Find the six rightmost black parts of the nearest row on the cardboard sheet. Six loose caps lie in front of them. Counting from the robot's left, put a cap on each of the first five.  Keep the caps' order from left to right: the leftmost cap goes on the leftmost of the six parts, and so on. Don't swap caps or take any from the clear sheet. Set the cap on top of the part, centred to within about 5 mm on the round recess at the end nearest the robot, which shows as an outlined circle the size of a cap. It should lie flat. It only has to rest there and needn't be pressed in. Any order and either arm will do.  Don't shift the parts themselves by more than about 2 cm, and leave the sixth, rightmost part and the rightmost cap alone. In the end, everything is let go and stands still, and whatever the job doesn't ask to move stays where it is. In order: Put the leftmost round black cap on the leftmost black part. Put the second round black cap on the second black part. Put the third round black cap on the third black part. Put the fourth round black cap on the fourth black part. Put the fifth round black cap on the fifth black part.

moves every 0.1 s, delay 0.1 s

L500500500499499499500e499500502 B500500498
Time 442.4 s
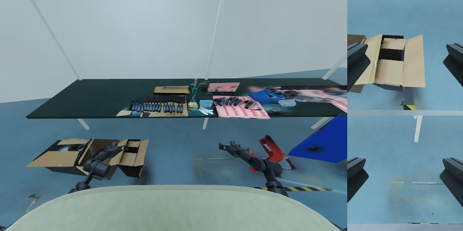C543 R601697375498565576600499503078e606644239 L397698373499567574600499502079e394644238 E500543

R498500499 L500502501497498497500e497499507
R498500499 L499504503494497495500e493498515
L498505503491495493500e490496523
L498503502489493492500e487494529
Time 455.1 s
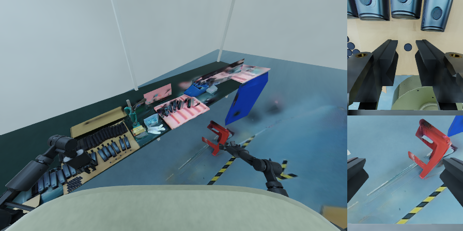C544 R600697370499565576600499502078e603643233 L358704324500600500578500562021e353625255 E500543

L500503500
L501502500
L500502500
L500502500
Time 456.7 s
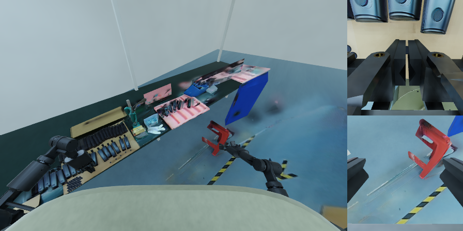C544 R600697370499565576600499502078e603643233 L358705324500600500578500562003e353625255 E500543

L503495502
L505490504
L518481515
L531474527
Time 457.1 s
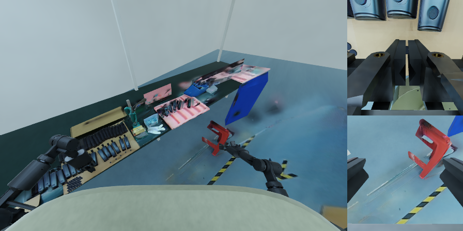C544 R600697370499565576600499502078e603643233 L360703325500600499579501562003e354625257 E500543

L524484522
L513496512
L508501507
L507501507
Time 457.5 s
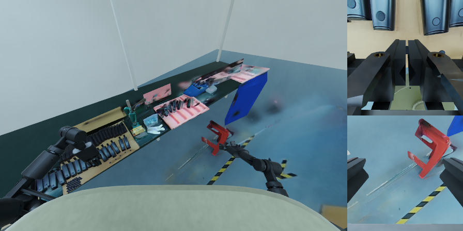C544 R600697370499565576600499502078e603643233 L368698333500600500579500562003e358624265 E500543

L506501507
L506501506
L505500505
L505500505
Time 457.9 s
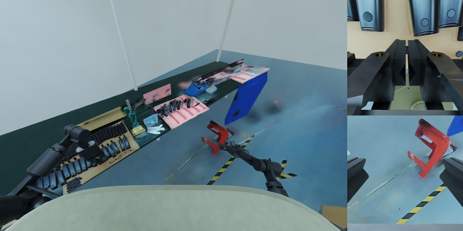C544 R600697370499565576600499502078e603643233 L371698335500600500579500562003e360624268 E500543

L505500505
L504500504
L503500503
L503500503
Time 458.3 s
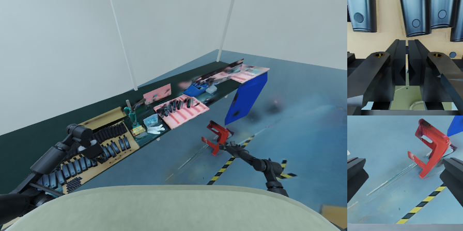C544 R600697370499565576600499502078e603643233 L373698337500600500579500562003e361624269 E500543

L503501503
L502501503
L502500502
L501498504
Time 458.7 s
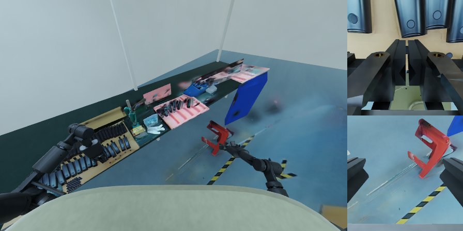C544 R600697370499565576600499502078e603643233 L374699338500600500579500562003e362624271 E500543

L499496506
L499496506
L499497505
L499498502
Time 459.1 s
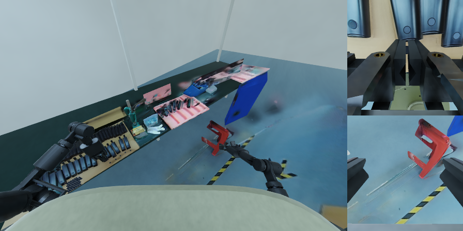C544 R600697370499565576600499502078e603643233 L374698340500600500578500562003e363623272 E500543

hold
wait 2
L499500502
L498501502
L498501502
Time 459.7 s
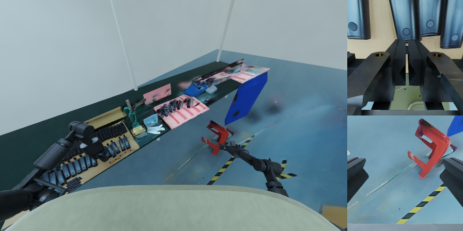C544 R600697370499565576600499502078e603643233 L373698341500600500578500562002e363623273 E500543

L498501502
L498501502
L498501502
L498501502
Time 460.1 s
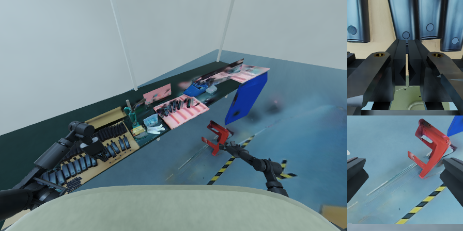C544 R600697370499565576600499502078e603643233 L373698342500600500579500562002e363622274 E500543

L497501502
L498501502
L498501502
L498501502
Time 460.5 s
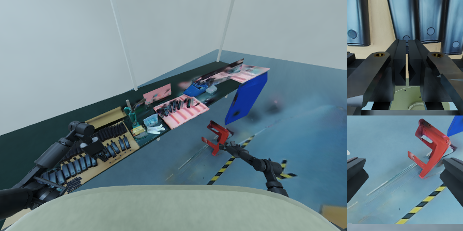C544 R600697370499565576600499502078e603643233 L372699342500600500579500562002e362622274 E500543

L498501502
L498502502
L498502502
L498502502
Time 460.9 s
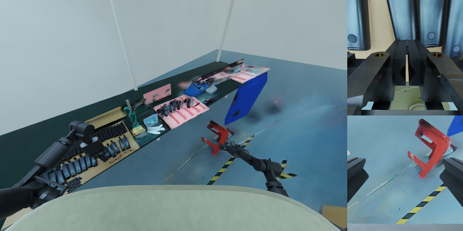C544 R600697370499565576600499502078e603643233 L371700343500600500579500562002e362621275 E500543

L498502502
L499501501
L500501500
L500502500
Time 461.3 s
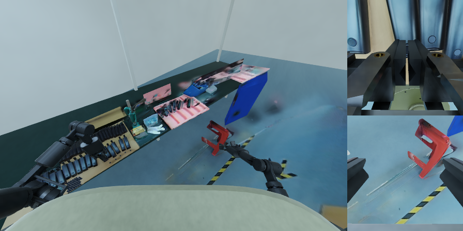C544 R600697370499565576600499502078e603643233 L371700344500600500579500562002e362621275 E500543

hold
L500501500
L500500500
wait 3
L500500500500500500514
L500501500500500500506
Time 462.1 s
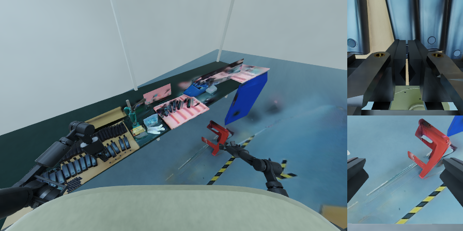C544 R600697370499565576600499502078e603643233 L370700344500600500579500562003e362621275 E500543

L500500500500500500505
hold
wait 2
L500497500
L500495500
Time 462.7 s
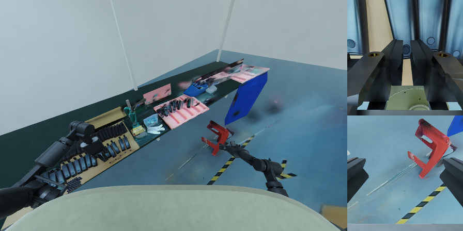C544 R600697370499565576600499502078e603643233 L371700344500600500579500562008e362621275 E500543

L506492497500500500512
L513490493500500500512
L513491493500500500508
L512492493
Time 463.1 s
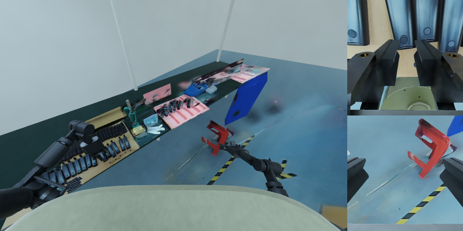C544 R600697370499565576600499502078e603643233 L373697342500600500579500562019e363622274 E500543

L507495496
L502499499
hold
hold
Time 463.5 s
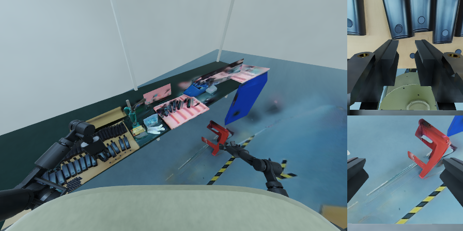C544 R600697370499565576600499502078e603643233 L376695341500600500579500562019e364623273 E500543

L506509497e503504496
L517524490e509512489
L519526488e511513487
L510513493e505507493
L502502499
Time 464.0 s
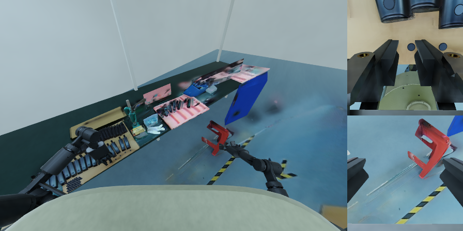C544 R600697370499565576600499502078e603643233 L381704337500600499579501562019e366627270 E500543

hold
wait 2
L500502500
L500503500
L500503500
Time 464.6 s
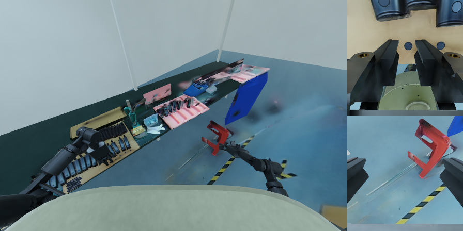C544 R600697370499565576600499502078e603643233 L382704337500600500579500562019e367627270 E500543

L500503500
L500503500
L500503500
hold
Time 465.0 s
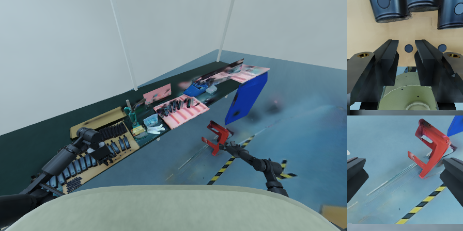C544 R600697370499565576600499502078e603643233 L382705338500600500578500562019e367627270 E500543

L501501500
L500500500
L500500500
L500500500
L500498499
L500498499
hold
L500500500500500500481
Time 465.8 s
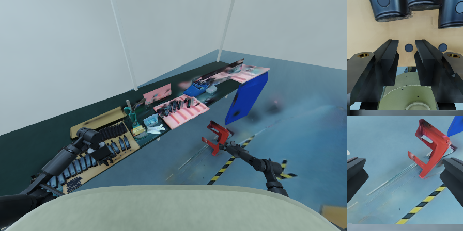C544 R600697370499565576600499502078e603643233 L382705337500600500578500562019e367627270 E500543

L500500500500500500481
L500500500500500500491
hold
L502493501
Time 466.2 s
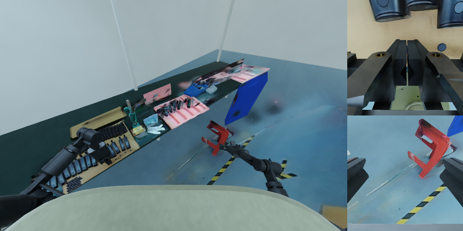C544 R600697370499565576600499502078e603643233 L382705338500600500579500562001e367627270 E500543

L503486502
L496484510
L489485517
L489487517
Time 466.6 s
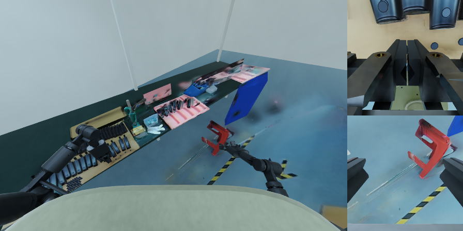C544 R600697370499565576600499502078e603643233 L382700340500600500579500562001e367625272 E500543

L491489514
L495492510
L498495508
L498496506
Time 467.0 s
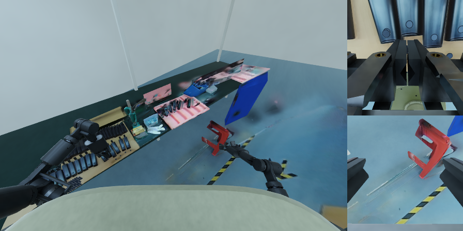C544 R600697370499565576600499502078e603643233 L378696345500600500578500562001e366621277 E500543

L499497505
L500499502
hold
hold
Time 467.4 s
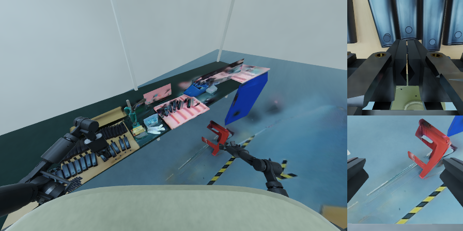C544 R600697370499565576600499502078e603643233 L377695347500600500578500562001e366620279 E500543

hold
L499500501
L498501502
L499502503
L499502503
L498501502
L499501502
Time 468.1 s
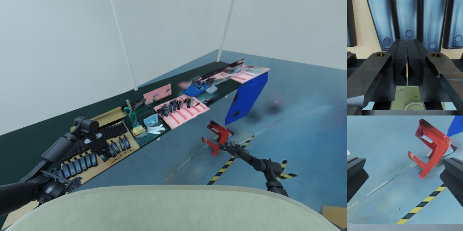C544 R600697370499565576600499502078e603643233 L377696347500600500578500562001e366620279 E500543

L499502503
L498502503
L499502502
L499502502
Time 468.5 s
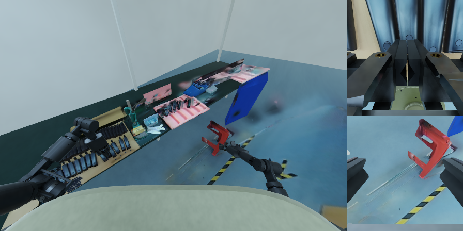C544 R600697370499565576600499502078e603643233 L376697348500600500578500562001e366619280 E500543

L499502502
L499502502
L499502502
L499502502
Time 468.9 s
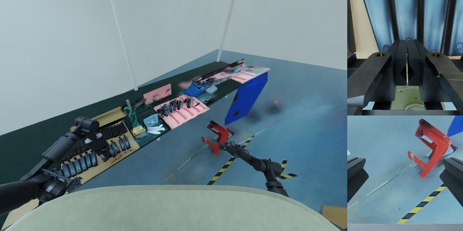C544 R600697370499565576600499502078e603643233 L375698349500600500578500562001e366619280 E500543

L499502502
L499502502
L499503502
L499503502
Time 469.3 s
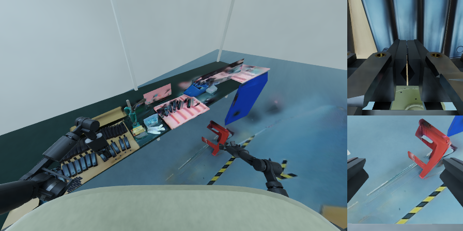C544 R600697370499565576600499502078e603643233 L375699350500600500578500562001e366619281 E500543

L500502502
L500503501
L500502501
L500502501
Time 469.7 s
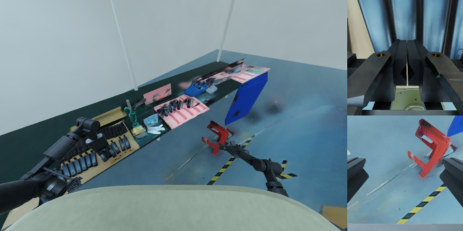C544 R600697370499565576600499502078e603643233 L375700350500600500578500562001e367619281 E500543

hold
L500501500
L500502500
hold
hold
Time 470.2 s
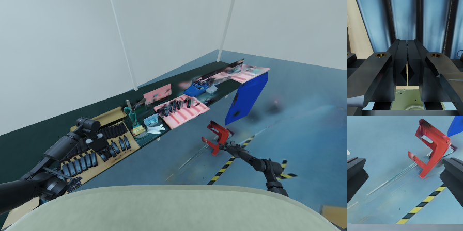C544 R600697370499565576600499502078e603643233 L375700351500600500578500562001e367619281 E500543

hold
L500499500
L500498499
hold
L500500500500500500514
L500500500500500500507
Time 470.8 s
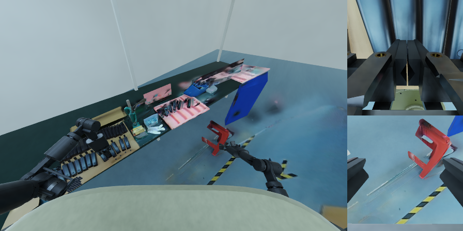C544 R600697370499565576600499502078e603643233 L375700351500600500578500562002e367619281 E500543

L500500500500500500505
hold
hold
hold
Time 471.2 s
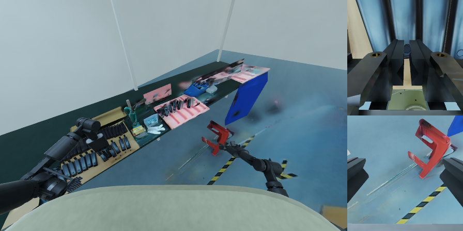C544 R600697370499565576600499502078e603643233 L375700351500600500578500562006e367619281 E500543

hold
hold
L501497500
L500494500
L511489494500500500514
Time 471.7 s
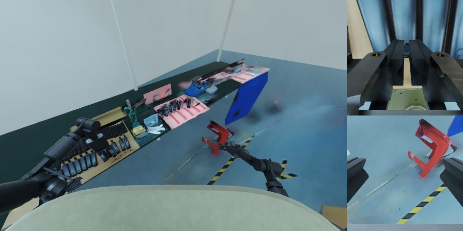C544 R600697370499565576600499502078e603643233 L375700350500600500579500562006e367619281 E500543

L522484489500500500514
L523484488500500500510
L521485488
L512492493
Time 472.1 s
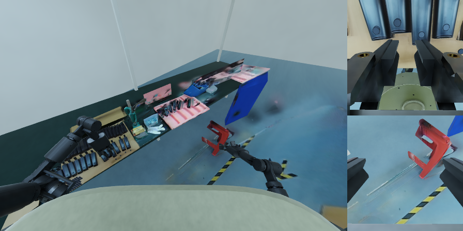C544 R600697370499565576600499502078e603643233 L383693347500600500578500562019e368621280 E500543

L503499498
hold
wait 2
L505512499e503503498
L514534497e510510493
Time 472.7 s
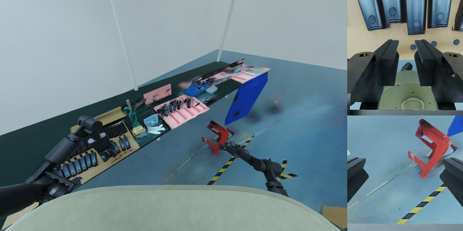C544 R600697370499565576600499502078e603643233 L386693345500600500578500562019e370622279 E500543

L516538495e512511492
L508518497e506505496
L501503499
hold
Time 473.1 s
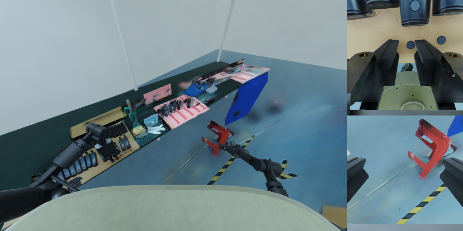C544 R600697370499565576600499502078e603643233 L390704343499600499578501562019e373625277 E500543

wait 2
L501501501
L501502502
L501503502
L501503502
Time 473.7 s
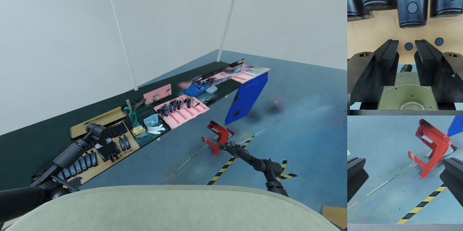C544 R600697370499565576600499502078e603643233 L390704344500600500578500562019e373625277 E500543

L501501501
L501501500
L500502500
hold
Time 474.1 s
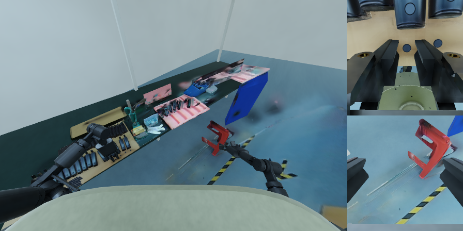C544 R600697370499565576600499502078e603643233 L390705345500600500578500562019e373625277 E500543

L500501500
L500501500
L500502500
L500500500
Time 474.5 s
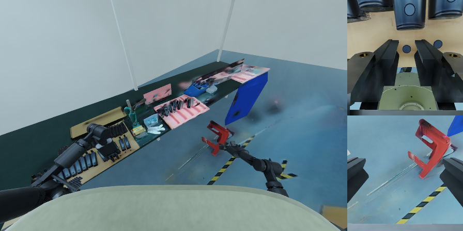C544 R600697370499565576600499502078e603643233 L390705345500600500578500562019e373625277 E500543

L500500500
hold
L500499500
L500498500
hold
L500500499500500500481
L500501499500500500481
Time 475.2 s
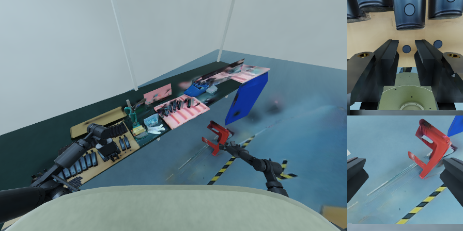C544 R600697370499565576600499502078e603643233 L390705345500600500578500562014e373625277 E500543

L500501500500500500491
hold
L500490499
L500480500
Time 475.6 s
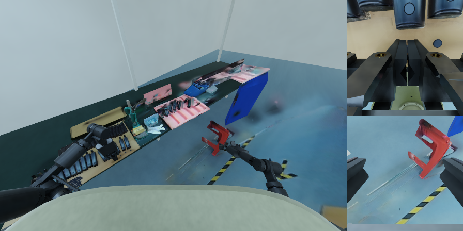C544 R600697370499565576600499502078e603643233 L391705344500600500578500562001e373625277 E500543

L496485503
L493491508
L493494508
L495494506
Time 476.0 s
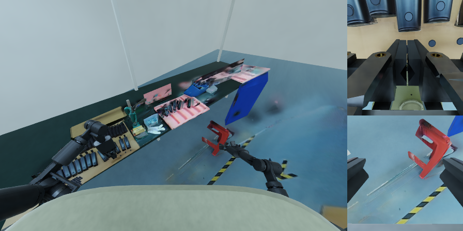C544 R600697370499565576600499502078e603643233 L389699346500600500578500562001e372623279 E500543

L497495506
L498496507
L498496506
L499497504
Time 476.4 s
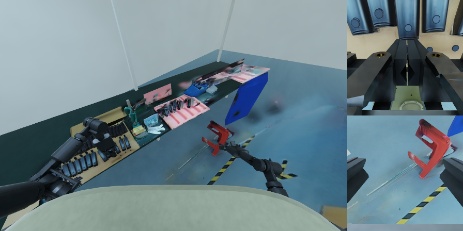C544 R600697370499565576600499502078e603643233 L387697349500600500578500562001e372622281 E500543

L500499502
hold
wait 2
L499500501
L498501502
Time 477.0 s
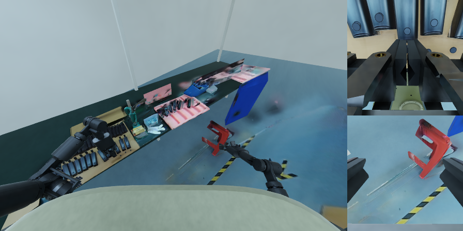C544 R600697370499565576600499502078e603643233 L387697349500600500578500562001e372621282 E500543

L498501503
L498501503
L499501503
L499502502
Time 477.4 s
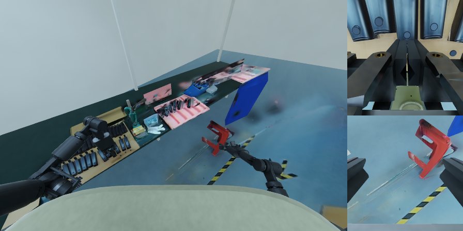C544 R600697370499565576600499502078e603643233 L386697350499600500578500562001e372620283 E500543

L498502502
L498501502
L498501502
L498502502
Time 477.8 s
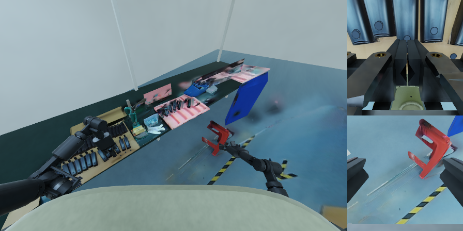C544 R600697370499565576600499502078e603643233 L386698351499600500578500562001e372620283 E500543

L499502502
L499502502
L498502502
L498502502
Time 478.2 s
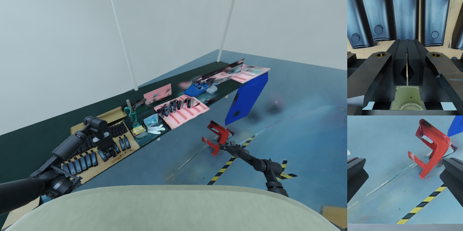C544 R600697370499565576600499502078e603643233 L385699352499600500578501562001e372619284 E500543

L499502502
L499502502
L499502501
L500502500
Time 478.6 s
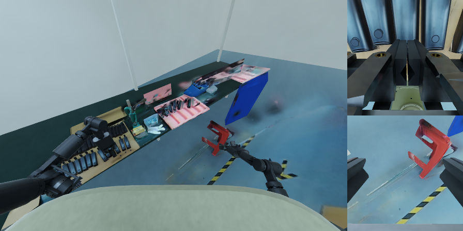C544 R600697370499565576600499502078e603643233 L384700353499600500578501562001e372619284 E500543

L500502500
hold
L500502500
hold
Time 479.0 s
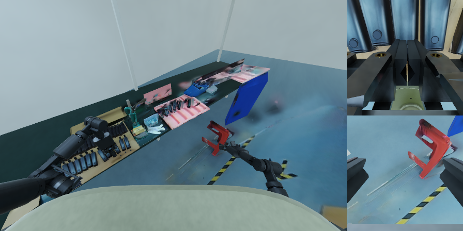C544 R600697370499565576600499502078e603643233 L384700353500600500578500562001e372619284 E500543

L500501500
L500502500
L500500500
L500500500
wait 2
L500501500500500500514
L500500500500500500507
L500500500500500500506
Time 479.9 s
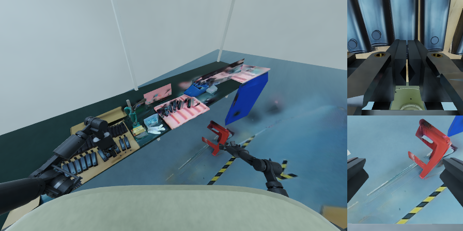C544 R600697370499565576600499502078e603643233 L385701353500600501578500562005e372619284 E500543

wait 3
L499498500
L499495500
L510490496500500500513
L520486492500500500513
